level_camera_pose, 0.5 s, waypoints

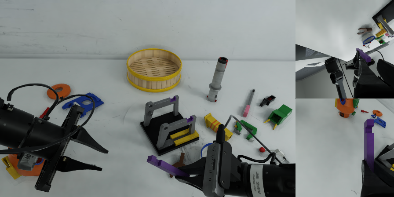R 79 411 219, -78 53 34, 27 -21 94, 12. L -89 348 217, 77 63 5, 27 -40 88, 27. Camera 515, 1 67 74, 100 -1 0
R520603305422553534527479594012 L478587304577563505527460588027

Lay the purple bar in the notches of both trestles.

R513606300418550529521479596010 L485591304579561498522474594028
